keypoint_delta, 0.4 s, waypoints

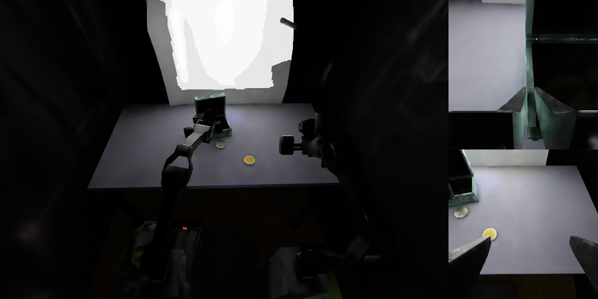R 286 539 492, -3 66 75, 100 0 4, 86. L -101 749 762, -22 64 73, 96 0 29, 7. Camera 804, 2 76 64, 100 -2 0

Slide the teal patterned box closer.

L451492486475518476491518474
